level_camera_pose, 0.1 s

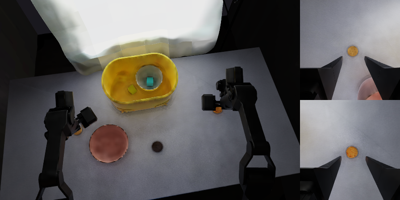R 293 932 394, 2 97 26, 100 -1 -1, 62. L -296 935 295, -14 97 19, 81 0 58, 56. Camera 996, 0 91 41, 100 0 0
R573733348502597526600499499062 L426734324486597519581500558056

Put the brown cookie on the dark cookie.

R572733348501597526600499499062
